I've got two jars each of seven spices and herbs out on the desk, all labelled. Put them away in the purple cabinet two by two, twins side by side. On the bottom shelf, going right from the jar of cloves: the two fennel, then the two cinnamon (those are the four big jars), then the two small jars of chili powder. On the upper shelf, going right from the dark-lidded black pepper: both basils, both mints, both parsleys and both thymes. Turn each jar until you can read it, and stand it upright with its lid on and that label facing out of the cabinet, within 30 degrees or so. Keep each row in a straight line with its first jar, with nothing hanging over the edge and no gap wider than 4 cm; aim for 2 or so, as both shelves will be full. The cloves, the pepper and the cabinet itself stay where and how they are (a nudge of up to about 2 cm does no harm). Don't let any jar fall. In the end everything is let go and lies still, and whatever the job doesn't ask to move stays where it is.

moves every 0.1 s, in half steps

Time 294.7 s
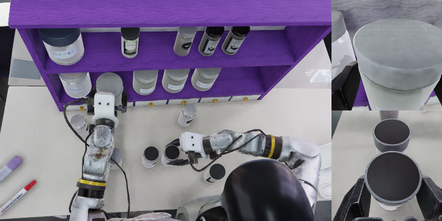C565 R530695303420559495493499600043e610657296 L487677349501519598600497499070e481672257

R507494523502518502490 L505516559500486504490
R504492515501514504490 L502512549499488506490
R502490512501512504490 L503514537500492504490
R508494513500514504490 L506506529501496504490
R512494514500516504490 L509502525503496504490
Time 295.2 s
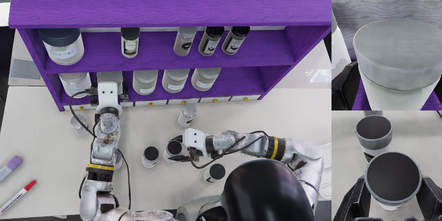C565 R532696307420559504505499600043e611657295 L486681357492521598600497509070e486674266

R512496514500516504490 L509498521503496504490
R505496509501510504490 L514498520
R501500506502504502490 L512500518503500504490
R501502504 L514500518503500504490
R501504504502502502490 L516502518503500504490
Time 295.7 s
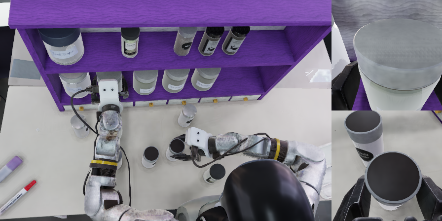C565 R533697308420559509511500599043e613658294 L485682360488520597599497513070e487675268

R501504504 L516502514
L515502510501504504490
L517502506500504504490
L517502506500504504490
L519502506500504504490
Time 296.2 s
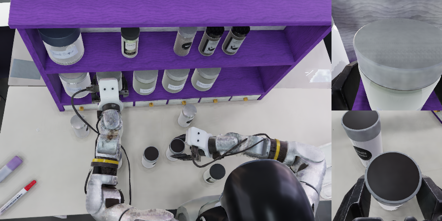C565 R533697308420559510511499599043e613658293 L485682361487518597599497514070e488675269

L517502506500506504490
L516502504498506504490
L514500502
L508500501
L506500501
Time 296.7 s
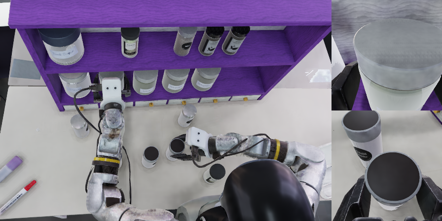C565 R533697308419558510511499599043e613658293 L487682361488519597599499513070e488675270

hold
hold
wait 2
R500500500500500502529 L500500500500500500514
R500500500500498502529 L500500498500500500513
R500500500500498502524 L500500498500500500511
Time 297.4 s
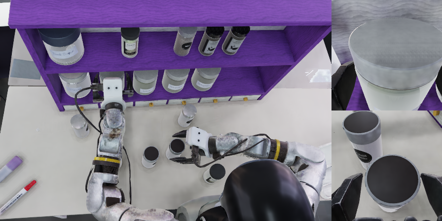C565 R533697309418557510511499599068e613658293 L488682361490519598599499511080e488675270

R502504500500498500505 L496498498
R502504498500494502500 L495502495
R500504498500490502500 L495502491
R500504498500488504500 L495500489
R500502498501486506500 L498496488
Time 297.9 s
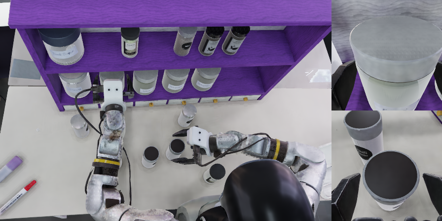C565 R533697309417556505506499600070e613658293 L488683360489519598599500511081e488675269

R499500496501484508500 L498496486
R499500496501482508500 L500496484
R499500496499482510500 L498496482
R497500496499484512500 L500496482
R499500496499484512500 L499494480
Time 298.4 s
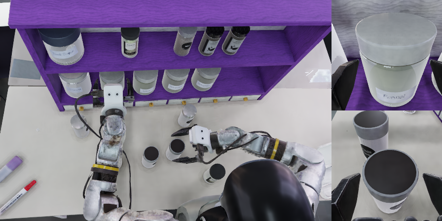C565 R534697308413550496495499600070e613660293 L488682356489519598599500511081e487676265

R499500496499484512500 L499496478
R500500496499484510500 L499494474502502498500
R500498496499484512500 L502492470
R500498496499484512500 L503490460502504498500
R500498498499486512500 L504486452502504500500
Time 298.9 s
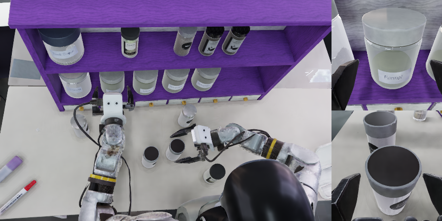C565 R534698308411543485483499599070e611662292 L489682349491519598600500509081e485676258

R502496500499486512500 L504482438502508500500
R502496500499486512500 L507478430502512498500
R500496500499488510500 L507476424504520499500
R500496500499490508500 L506470422508526499500
R500498500497492508500 L503468430510526499500
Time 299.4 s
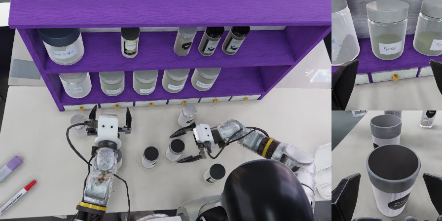C565 R534698308410537476474499597070e609664293 L490681332504520598600500496081e480671242

R498498500497492508500 L501468430512530498500
R498496498497490510500 L497472427510536497500e505470428
R498496500497492508500 L493474443510528499500
R498496500497494508500 L489480444506530501500
R496496500497492510500 L488494434498534502500
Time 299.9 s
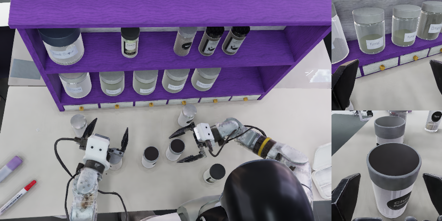C565 R534698307410533470468499595070e607666293 L491677318529516594596499471081e481665229

R496496500497492512500 L483504427496540503500
R498498500495494511500 L482506433496542503500
R498498500495494511500 L479514441500542504500
R496498500495494511500 L479524443500542502500
R496498500495494511500 L479542443502540498500
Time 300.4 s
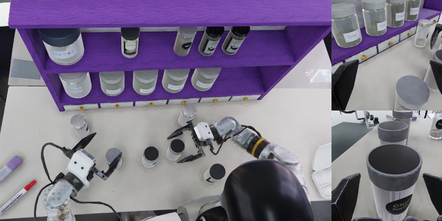C565 R534698307410525464463499593070e603669293 L489679305560516579580501440081e480662227

R498498500495496509500 L479558443500536498500
R498498502497498508500 L481550455498522498500
L484550464496510500500
R498496500 L488548470494504499500
R496496498498498504500 L489546476
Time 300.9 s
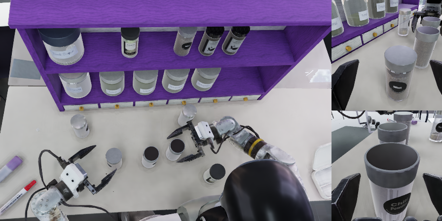C565 R533698307410521463462499592070e601670293 L488688298571514569569501428081e481668232

R496496498 L489540476
L491534479
R500500500500500504500 L490528483
L492526485496498500500e495496505
L492524485e493494505
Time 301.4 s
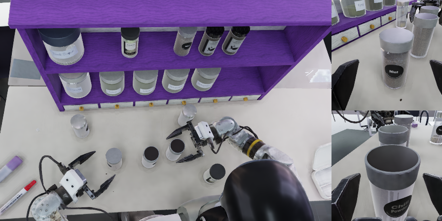C565 R533698307409519462462499592070e600671292 L487693295572515568568501427081e482670234

L492522485
R498500500 L492520487498498498500
L492516487
L493512489
L493508489
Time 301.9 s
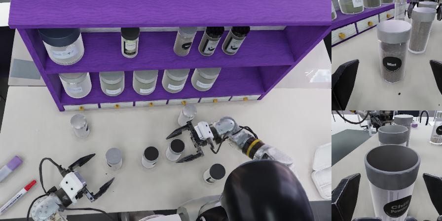C565 R533698307409519462462499592070e600671292 L487696294573514567568501426081e482671236

L493506491
L493506493
L493506493
L497506494
L499504496
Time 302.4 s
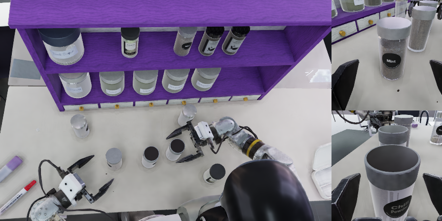C565 R533698307409519462461499592070e600671292 L486696294572515568568500427081e482671235

hold
hold
hold
L505502505500500500485
L511504509500500500485
L524508521500500500491
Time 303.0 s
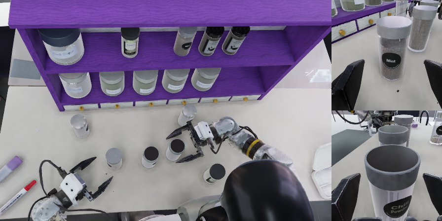C565 R533698307409519462461499592070e600671292 L487697294572514568569499428067e482671235

L531510528
L533512528
L529510524
L524508519e495496507
L520506515e493494507
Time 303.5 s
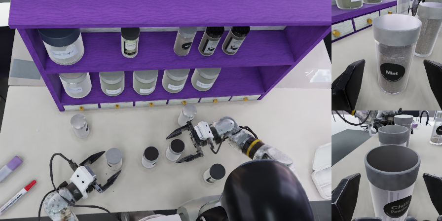C565 R533698307409519462461499592070e600671292 L492699299572515568569499428066e483672236

L517502512
L514500514
L514500514
L516502514
L513502510
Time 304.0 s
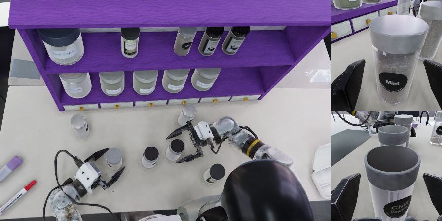C565 R533698307409519462461499592070e600671292 L495700302571515568569499428066e482672237

L509500505
L506498503
L504498502
hold
hold
hold
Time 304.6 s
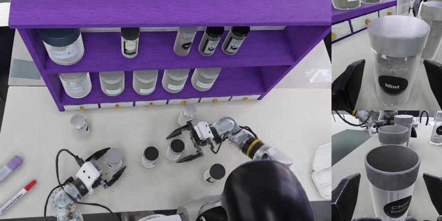C565 R533698307409519462461499592070e600671292 L495700302572515568569499428066e482672238

hold
R500500500498498500460 L502498502500502500460
R500500500498498500460 L502498502500500500460
R502498502500500500460 L500498502500500500460
R502498502500500500460 L500498500500500500460
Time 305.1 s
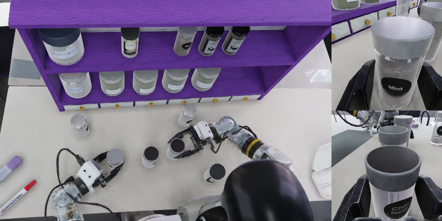C565 R533698307410519462461499592043e599671293 L496700302572515568569499427042e482672238

R503494508500504500460 L497494506500500500460
R502488512500506500460 L497488512500500500460
R504486517500510502490 L497482522
R504486519500514502490 L496476530
R507488521500520502490 L497472536
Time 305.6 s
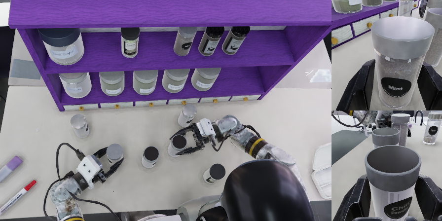C565 R534696310407519468467499594043e602670292 L495698306572516567568499427042e481671239

R511490522500522502490 L501470538
R519488525500530502490 L510462546502496500490
R527486530501536504490 L518458551502492500490
R540488533502542502490 L526452554502490500490
R544484534501544504490 L529448554502490498490
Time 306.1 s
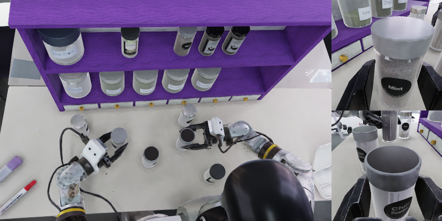C565 R541696316402520493493500600043e611668288 L498691316569516570571499430042e478669242

R544482534501544504490 L534444551502488498490
R546484534501546504490 L534442549502486498490
R544482532503546504490 L537440539504484499490
R547482530504546502490 L536438533504482499490
R541480527503544504490 L537436527504482499490
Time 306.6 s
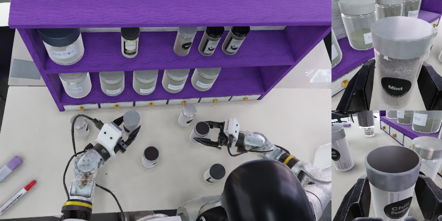C565 R552695323406520528528500596043e620665280 L506681324561517578579498439042e476665243

R541480525503546504490 L535432527504482499490
R541480525503546504490 L535428525504484499490
R543480526506546503490 L535424525504484499490
R543478526506544503490 L533422522504486499490
R545480526506544503490 L533424522504486499490
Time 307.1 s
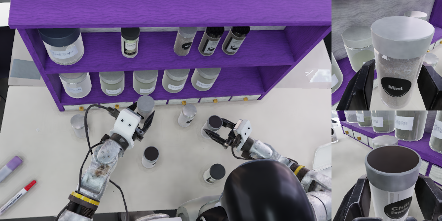C565 R561693329422520559561500580043e625662274 L514667330551517584585498448042e474661248

R547482526504544500490e512498471 L530426520504486499490
R547484526504546500490e509500473 L528426518504486499490
R549484526504546499490 L524434515500486500490
R547480526506544501490 L520438515500484500490
R550482522504544499490 L516446514498484500490
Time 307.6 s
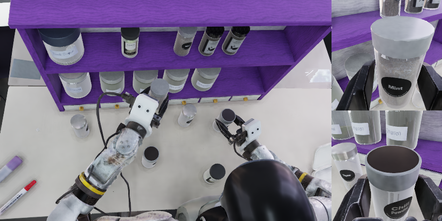C565 R572691335448519583585500553043e627662269 L520652334543515589590500457042e473656258

R548484520504544499490 L512448516500484498490
R546480520502546498490 L506448517500482498490e509482554
R546480518502546498490 L504448519500482498490
R544474520502546500490 L497448522498482498490
R546468522502546500490 L491448525498480498490
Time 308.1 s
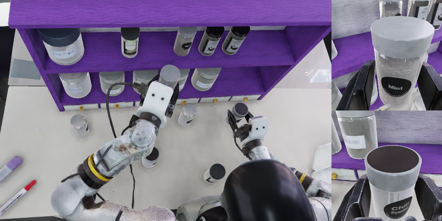C565 R582687340480519596598499520043e627662269 L524640336534515593594500466042e474652269

R535466523502534500490 L487460523498482498490
R524470519502522500490 L488474519498488498490
R516476514502514500490 L488482515500490498490
R513480512502512498490 L490478513502492496490
R511482509502508498490 L493478511504494497490
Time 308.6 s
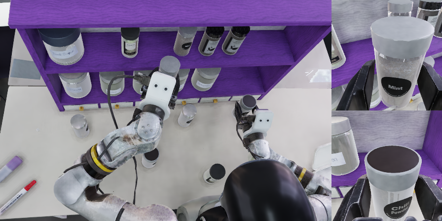C565 R586682344495519598600499505043e626662272 L523637339528517595596500472042e476648274

R511482509502508498490 L493478511504494497490
R511482509502508498490 L493478509504494497490
R511480509504508499490 L493476509504494497490e510502517
R509484507504504499490 L493478507504496499490e510504515
R506488503 L493478507504496497490
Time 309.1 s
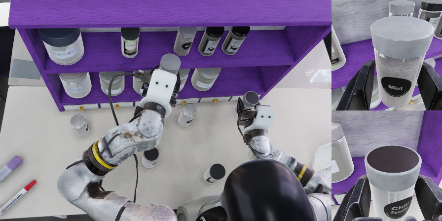C565 R588680345500520598600500500043e626661273 L523636340526518595596500473042e477649276

R504490502 L489476507506494497490
R502490502 L493480505506496497490
R502490500 L494480503506498497490
R502490500 L494478503506498497490
R502492500 L496482503504498499490
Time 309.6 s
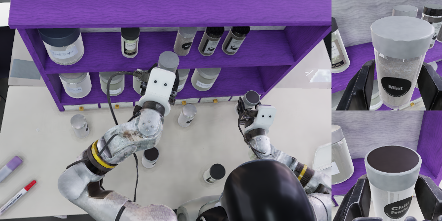C565 R588680345500519598600499500043e626661273 L522635341525516595597499475042e477649276

R502496500 L496490503
hold
hold
hold
hold
R510490519500506500490 L496492514500494500490
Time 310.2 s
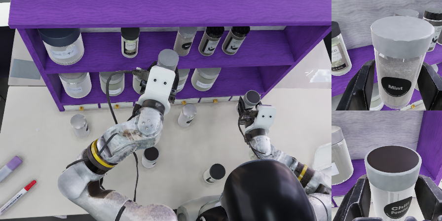C565 R588679346500518598600499500043e626661273 L521633341524515596597499475042e478648277

R519478539500512500490 L493482527500490500490
R528486562498512500490 L491490543500486500490
R533502573496508501490 L488506551498486502490
R531510574496504501490 L488514551498486502490
R527516576 L486512551500478502490
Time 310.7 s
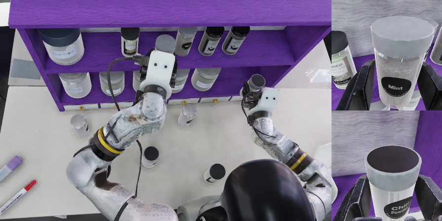C565 R593676359505517598600499496043e623661280 L519632350515516598599499485042e481647282

R521520573 L488512547500474500490e536514537
R518524567498504500490 L491510541502472500490e538514535
R517518544 L491504527502480502490
R513514528 L487502527503476504490
R506506517 L492504529502476502490
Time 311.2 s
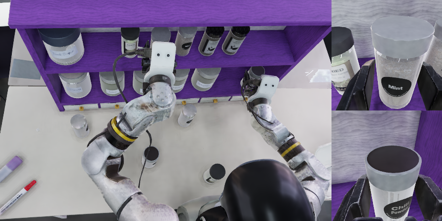C565 R596681370507519598600498494043e618663285 L517636359497517599600499503042e488650288

R500502516 L496504530502476502490
R499498512 L493500523502478502490
R499500512 L496502516504484502490
R497502512 L500502512504490502490
R497504512 L501502510504492502490
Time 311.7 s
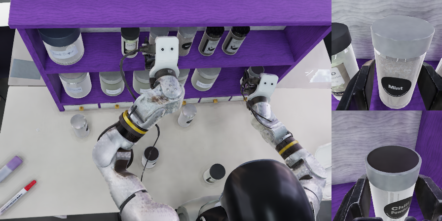C565 R596682372507519598600498493043e616664286 L515638363483517597599499517042e493650291

R499504510 L503504510502492502490
R499504510 L503504510504492500490
R495502509 L505502507
R495502505 L506502503
R496500503 L506502499
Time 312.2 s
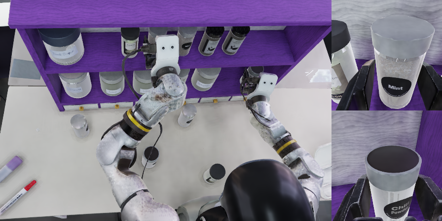C565 R597683373507518598600499493043e615665287 L515639365479515597598498522042e494651292

R496500503 L508502499
R496500503 L508502499
R496500503 L508502499
R496500501 L508502499
L506502499
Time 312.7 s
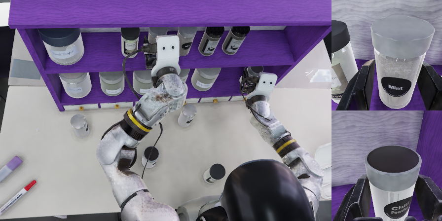C565 R596683373507518598600498494043e615665287 L515639365478515596597499522042e494651292

L506502499
L506502499
hold
hold
R500500500500500500523 L502500500498502500514
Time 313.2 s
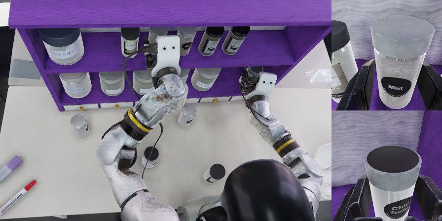C565 R596683373507518598600499494044e615665287 L515639365478515596597499522042e494651292

R498500498500500500523 L502500500500500500514
R500500498500500500519 L500500498500500500511
L494494499
R501504494 L495492493
R501502490 L495492489
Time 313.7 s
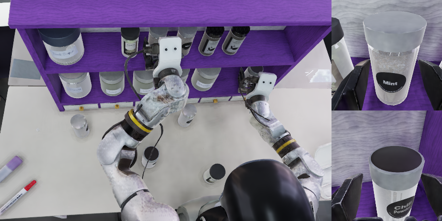C565 R595683373506518598600499494064e615665287 L516639364480515597598500521054e495651292

R502502486 L498492484
R504498486 L498496482
R502498486 L501496478502498500500
R502498484 L501494474
R502498482 L502492468504496500500
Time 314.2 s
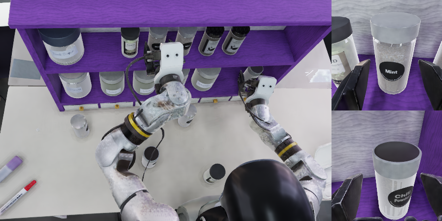C565 R595683370505518598600499495064e617665285 L517638360478514597598500522054e494652292

R500500482 L503492464506494501500
R501498480 L502488452510490501500
R501498476 L504486440514488504500
R500496468 L495490441512490501500
R497494461502498500500 L489496446508494501500
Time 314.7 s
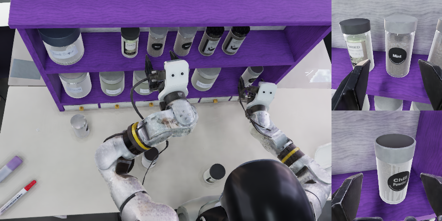C565 R595683364506519598600499495064e619664282 L516636349472506596596500528054e492655289

R492494449504496500500 L463512457496506498500
R488494438506494501500 L446524461486518496500
R490490454508496501500 L457520472486518496500
R481492459506494499500 L476522469487528494500e451508439
R475500457506490499500 L474530463485536494500e448508419
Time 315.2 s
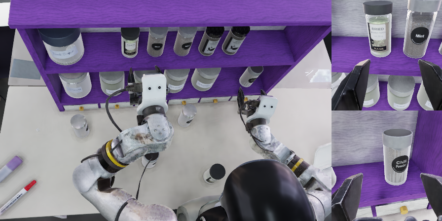C565 R592683354502516599600499498064e623664276 L507642341484515597599500517054e482657278

R458510450504482499500 L459534457484540498500
R447514453504478499500 L469530460488544499500
R439516458504474499500 L470522466494544499500
R437522458502472500500 L465516471498540502500
R437526460500472500500 L454518478498538504500
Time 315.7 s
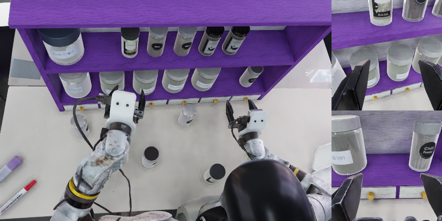C565 R581685345486513598599499514064e623666272 L501651333517525595599498483054e473659257

R439528460498472498500 L448526481493536505500
R440530460498472498500 L440538482489538507500
R443530459498470498500 L434544484485538510500
R444530461500472500500 L429548487482534512500
R450530464500472500500e488522484 L431556489476532515500
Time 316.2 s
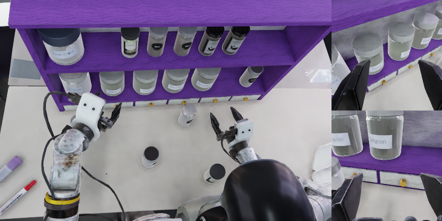C565 R568690338466513593594499535064e622669271 L489659329542535584590499456054e472656249

R467522474500482500500 L451544492481520510500
R470518478502482500500 L451548492478516513500
R466516482504478500500 L451552490474520517500
R461520477502474500500 L433564486465518524500
R459522477498472498500 L430570479461514525500
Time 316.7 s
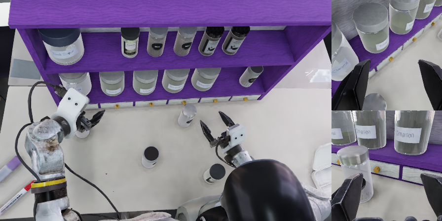C565 R561693334451510586587498550064e620672270 L479669328550554568581500441054e471650254

R463520477496474498500 L428574467459504525500
R468520480494478497500 L434562463465500524500
R476518483494482499500 L444550465471498521500
R486514486494488499500 L464528479482498514500
R487512488496490500500 L468520480487496510500
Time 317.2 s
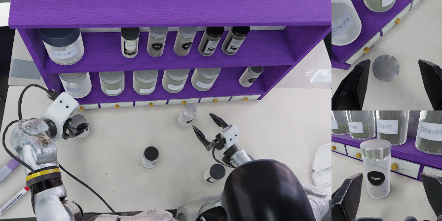C565 R555695331439512578579497562064e619672272 L469680323542573554579499438054e471647258

R487512488496492500500 L470516480487496510500
R489512489496492500500 L468514480489494511500
R489512489496492500500 L472512482489494509500
R491510491496494500500 L476510483491496507500
R493510491496496500500 L478510485491496507500
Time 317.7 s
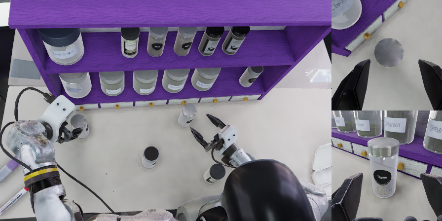C565 R553696331435513575575497566064e619672273 L465683320538579548579499439054e471647258

R493510491496494501500 L478508485493496507500
R493510491494494499500 L477506487493496507500
R493510491496496500500 L479506487493496505500
R495508491 L483504490496496503500
R497508492 L489502493
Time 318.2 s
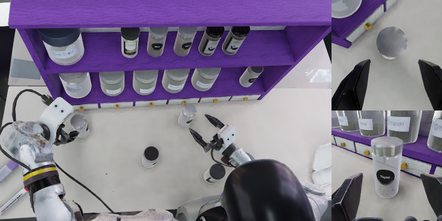C565 R553696330433513573574497568064e618672273 L463684318535582545580499440054e471646259

R497508492 L493500495
R497508492 L493500495
R497508492 L493500495
R499506494 L493498495
R499504496 L492498497
R499502496 L494500497
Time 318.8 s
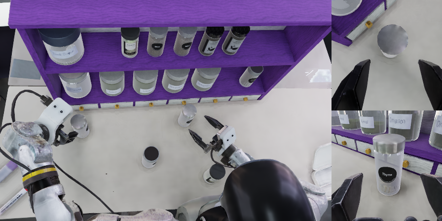C565 R552697329433514573573498568064e618672273 L462684318534582545580499441054e471646258

L496500498
hold
hold
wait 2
R495502505
R491504511
